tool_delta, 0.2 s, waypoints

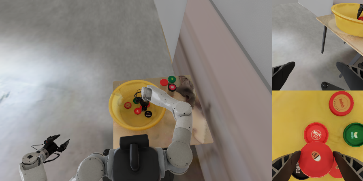R 25 1229 628, -20 98 -2, -9 0 100, 66. L -547 1116 330, 35 58 74, 91 -2 -41, 82. Camera 1301, -2 84 55, 100 3 0

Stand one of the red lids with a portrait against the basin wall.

R461506475498485506489
